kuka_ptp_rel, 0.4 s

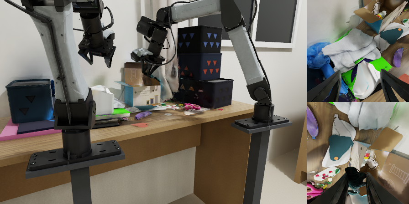R joints 40 114 107 -59 3 -75, 372 -14 172, 34 21 -92, 84 37 40, 33. L joints -21 67 62 -45 0 15, 302 198 218, 60 -21 -77, -52 -84 -17, 67. Camera -485 322 251, 89 -38 -23, -40 -92 0

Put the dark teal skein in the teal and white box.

R: PTP_REL {A1 -0.93, A2 8.39, A3 12.47, A4 -4.01, A5 -0.54, A6 4.48}
R: GRIP(11.9)
